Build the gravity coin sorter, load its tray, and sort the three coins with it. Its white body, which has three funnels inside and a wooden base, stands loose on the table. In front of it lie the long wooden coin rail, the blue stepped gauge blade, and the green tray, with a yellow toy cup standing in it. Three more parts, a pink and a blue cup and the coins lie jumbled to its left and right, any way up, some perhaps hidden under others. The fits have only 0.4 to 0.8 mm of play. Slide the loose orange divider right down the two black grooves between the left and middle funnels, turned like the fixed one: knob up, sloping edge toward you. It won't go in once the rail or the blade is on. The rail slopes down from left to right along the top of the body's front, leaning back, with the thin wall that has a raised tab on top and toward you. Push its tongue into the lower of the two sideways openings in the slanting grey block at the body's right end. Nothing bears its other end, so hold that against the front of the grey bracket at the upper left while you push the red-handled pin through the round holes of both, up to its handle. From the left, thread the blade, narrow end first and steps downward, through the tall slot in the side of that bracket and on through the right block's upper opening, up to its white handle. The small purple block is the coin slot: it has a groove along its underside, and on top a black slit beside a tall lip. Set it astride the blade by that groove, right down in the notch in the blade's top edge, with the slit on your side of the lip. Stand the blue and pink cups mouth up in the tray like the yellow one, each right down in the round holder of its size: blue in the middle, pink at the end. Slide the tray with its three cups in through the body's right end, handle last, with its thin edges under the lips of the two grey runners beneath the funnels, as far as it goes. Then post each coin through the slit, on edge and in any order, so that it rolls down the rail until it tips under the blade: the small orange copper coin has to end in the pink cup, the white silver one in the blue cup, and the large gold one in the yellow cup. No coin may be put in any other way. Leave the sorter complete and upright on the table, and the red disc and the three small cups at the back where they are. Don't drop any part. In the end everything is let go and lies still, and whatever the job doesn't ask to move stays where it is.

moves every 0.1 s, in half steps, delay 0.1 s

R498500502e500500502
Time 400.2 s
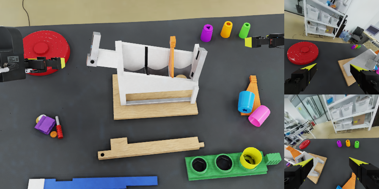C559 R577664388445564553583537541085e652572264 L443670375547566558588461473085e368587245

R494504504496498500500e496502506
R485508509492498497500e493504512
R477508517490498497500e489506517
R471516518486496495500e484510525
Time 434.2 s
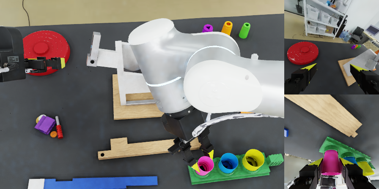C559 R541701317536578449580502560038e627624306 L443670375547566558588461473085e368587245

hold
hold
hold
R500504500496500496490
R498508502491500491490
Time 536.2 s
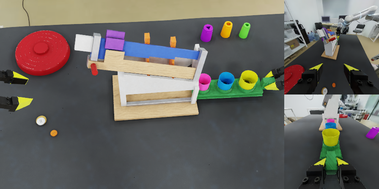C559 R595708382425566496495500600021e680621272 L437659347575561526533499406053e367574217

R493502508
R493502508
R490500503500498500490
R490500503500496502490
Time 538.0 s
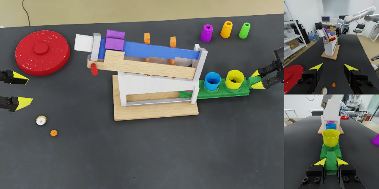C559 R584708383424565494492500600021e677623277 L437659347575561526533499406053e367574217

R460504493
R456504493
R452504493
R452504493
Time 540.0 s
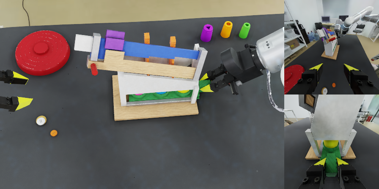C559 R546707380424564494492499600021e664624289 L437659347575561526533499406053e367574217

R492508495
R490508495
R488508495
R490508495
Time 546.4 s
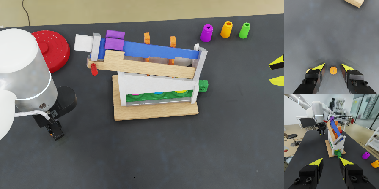C559 R578659358422561513517500599038e684591243 L440714347501600500557500418042e386582258

L498504498
L498506498
L498506498
L498504498
L498504498
L498504498
L498504498
L498504498
L498504498
L498504498
L498504496
L498504496
L498502498
L498498498
L498500496498500500466
L498500496498500500466
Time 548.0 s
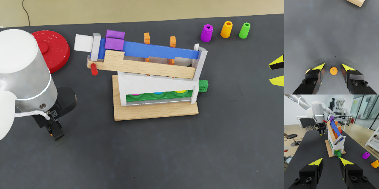C559 R578659358422561513517500599038e684591243 L440714347501600501557500418042e386582259

L500494498500500500480
L500494498500500500491
L500496498500500500491
L502496498500500500491
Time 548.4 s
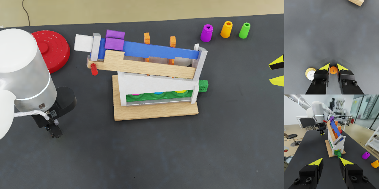C559 R578659358422561513517500599038e684591243 L439714346500600500557500418018e386582258

L502496498
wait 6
L502478500
L502458500
L516422501510496497490
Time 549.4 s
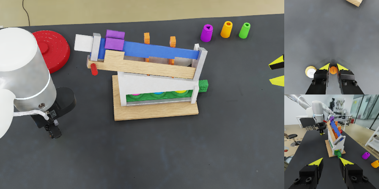C559 R578659358422561513517500599038e684591243 L439711345500600499558499418018e385580256

L528400498518490495490
L545386491528486494490
L553382487532484494490
L559384486534482494490
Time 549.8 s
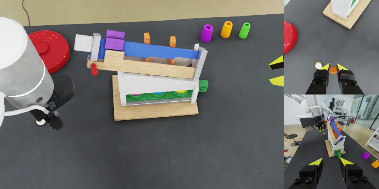C559 R578659358422561513517500599038e684591243 L445693345502599513566508425018e384573245

L563386494538480494490
L566394506541480493490
L567400516543478493490
L563410524545476493490
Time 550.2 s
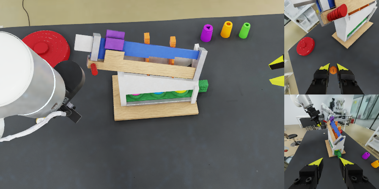C559 R578659358422561513517500599038e684591243 L457672346502591540579523443018e386566233

L566412528545478493490
L564418532542480495490
L568420540542480495490
L569424549540478495490
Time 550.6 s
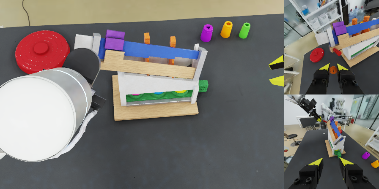C559 R578659358422561513517500599038e684591243 L468655352496574567590532470018e392561231

L571428555540478497490
L574438569540480497490
L577450581538482498490
L569470581530486498490
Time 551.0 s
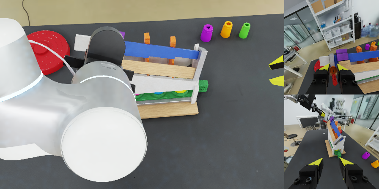C559 R578659358422561513517500599038e684591243 L478643364485553583595532497018e406556235

L565480574524488500490
L539498555516492501490
L528510536510498501490
L509522521
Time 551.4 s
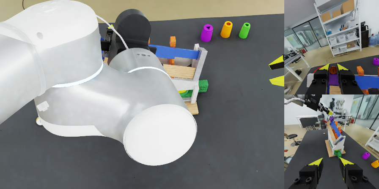C559 R578659358422561513517500599038e684591243 L487640376478540589595530510018e421557244

L495528514
L491522507
L494512504
L500504502
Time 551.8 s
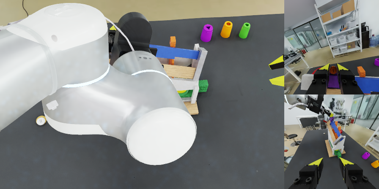C559 R578659358422561513517500599038e684591243 L487643378478539590595530511018e423557246

hold
hold
hold
hold
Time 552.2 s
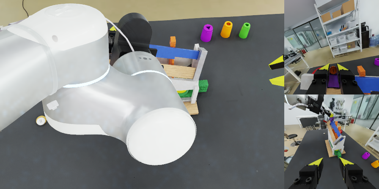C559 R578659358422561513517500599038e684591243 L487644378478539589595530510018e424558247

hold
L498504504
L496508506
L496510506
L496508504
L496508504
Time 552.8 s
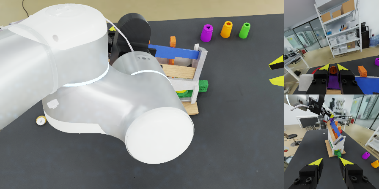C559 R578659358422561513517500599038e684591243 L487645379478539590595530510018e424558247

L496508502
L496510498
L496510496
L496510496
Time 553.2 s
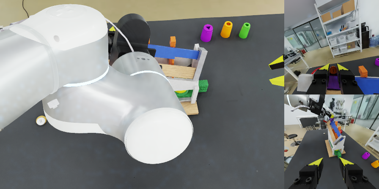C559 R578659358422561513517500599038e684591243 L487645380478538590595530510018e424558248

L496510496
L496508496
L496508496
L496508498
L496506498
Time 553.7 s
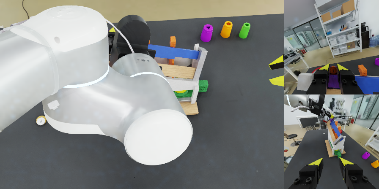C559 R578659358422561513517500599038e684591243 L487646379478539590595530510018e424558248

L496504500
L496504500
L496504500
L496504500
L496504500
L496504500
L496504500
L496504500
L496504500
L498498498
L498494498
L500490498
L500486498498498498490
L502486498
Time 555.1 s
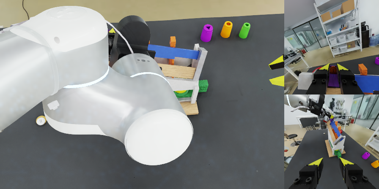C559 R578659358422561513517500599038e684591243 L486646379478539589595531510018e424558248

L502486502
L504488502
L504490500
L504490500
L504490500
L504492500
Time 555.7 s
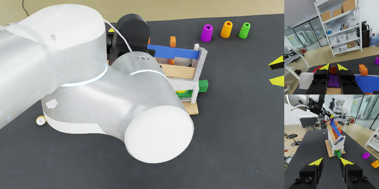C559 R578659358422561513517500599038e684591243 L486645379477540589595530511018e423558247

L502494500
hold
hold
hold
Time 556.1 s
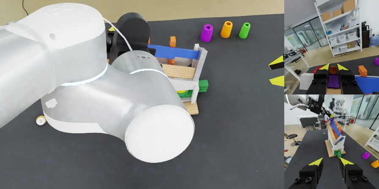C559 R578659358422561513517500599038e684591243 L487644379478540589595530511018e423558247

hold
L500504502
L500506506
L500508506
L498512504
L496514500
L496516496
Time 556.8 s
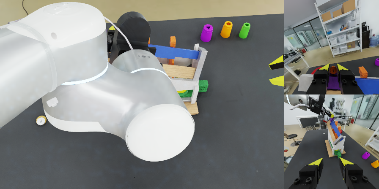C559 R578659358422561513517500599038e684591243 L487644380478539589595529511018e423558248

L498514496
L498514496
L496510498
L496510498
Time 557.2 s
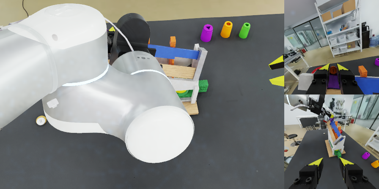C559 R578659358422561513517500599038e684591243 L487645379478539589595529511018e424558248

L496510498
L496510500
L498508500
L498506500
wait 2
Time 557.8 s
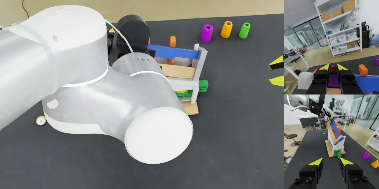C559 R578659358422561513517500599038e684591243 L486646379478540589595530511018e424558248

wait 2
L500502500498500502514
L500502500498500502509
L500500500500498500506
hold
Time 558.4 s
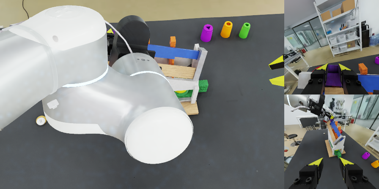C559 R578659358422561513517500599038e684591243 L486647379478540589595530510026e424558248

hold
hold
hold
hold
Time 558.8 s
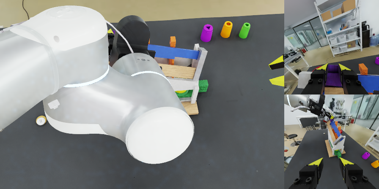C559 R578659358422561513517500599038e684591243 L486647379477540589595530511026e424558248

hold
hold
hold
hold
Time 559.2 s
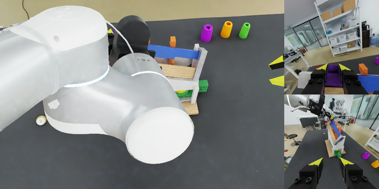C559 R578659358422561513517500599038e684591243 L486647379477540589595530511026e424558248

L505484482
L508468464
L502468446494504500500
L492472439486506497500
L456494431472508496520
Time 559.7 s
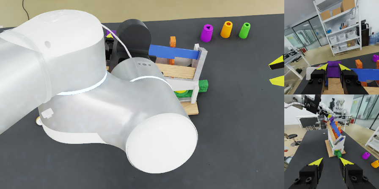C559 R578659358422561513517500599038e684591243 L486644372478544587595531509026e419557243

L429512423460512495520
L397530421452510493511
L385540422449508491500
L388554437450508493500
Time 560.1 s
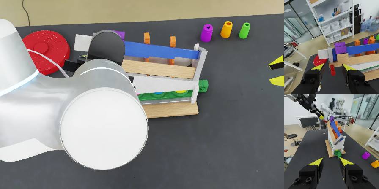C559 R578659358422561513517500599038e684591243 L474649356487569571595530489046e401558233

L393564451452508493500
L403584476454506493500
L406596494458504495500
L411610512460506497500
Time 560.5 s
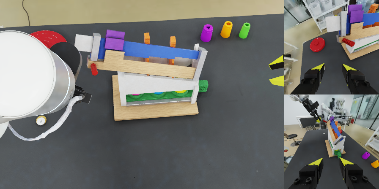C559 R578659358422561513517500599038e684591243 L456663348495589545594520472046e388563230

L416616527462506498500
L420618533462506498500
L422618533464506498500
L432600532470504496500
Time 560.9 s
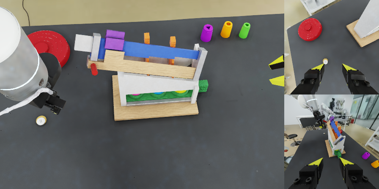C559 R578659358422561513517500599038e684591243 L440685351498598519592509462046e386570242

L444586528472504496500
L462560526480504499500
L474542524488502499500
L491518517
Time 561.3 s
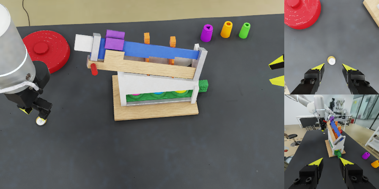C559 R578659358422561513517500599038e684591243 L429702354500600501591501458046e385578254

L497502512
L503492508
L506490506
L506492506
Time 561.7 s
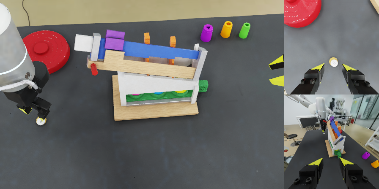C559 R578659358422561513517500599038e684591243 L428704355500600499591500458046e385580256

L504494504
L502496502
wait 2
L502514500
L502528500
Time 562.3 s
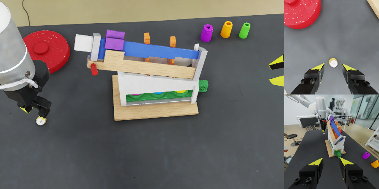C559 R578659358422561513517500599038e684591243 L428704356500600500591500458046e385580256

L502536496
L498530494
L496524494
L498522494
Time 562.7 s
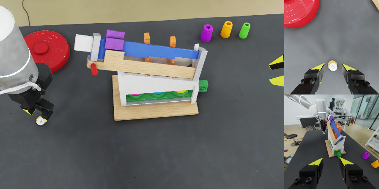C559 R578659358422561513517500599038e684591243 L429708356501600500591500458046e386581258

L498524494
L498522494
L496520494
L496514494
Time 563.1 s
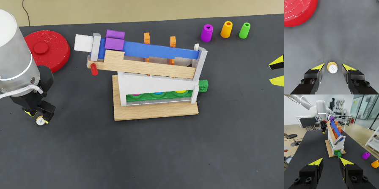C559 R578659358422561513517500599038e684591243 L429710356501600500591500458046e386582259

L496514494
L498516496
L498518494
L496514494498500500466
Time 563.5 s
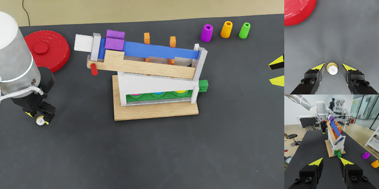C559 R578659358422561513517500599038e684591243 L429712356501600500591500458046e386583260

L496510496500500500466
L496506496500500500479
L496506494498500500495
L496508494
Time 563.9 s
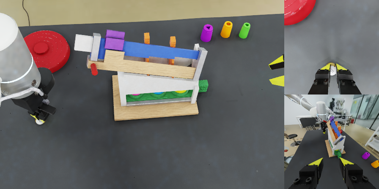C559 R578659358422561513517500599038e684591243 L429712356501600501590499457013e386584260

L496506494
L496506496
L496506496
L496506496
L496506496
L496506496
L496506496
L496506496
L496506496
L496506496
L496506496
L496506496
L496506496
L496506496
L496506496
L496480496500500500534
L496454496500500500534
L500438500500500500522
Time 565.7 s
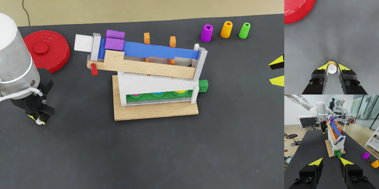C559 R578659358422561513517500599038e684591243 L429712356501600500591499457024e385583260

L504432506502500500505
L505456508
L503476508
L502492504
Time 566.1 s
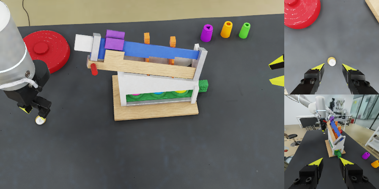C559 R578659358422561513517500599038e684591243 L429702355501600499591499458046e385579255

L502496502
L502494502
L502494502
L500496502
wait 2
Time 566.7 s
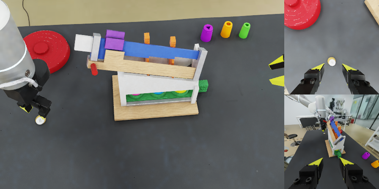C559 R578659358422561513517500599038e684591243 L429702355501600500591499458046e385579255

hold
L498518504
L496534506
L496540502
L494540496
L496532498
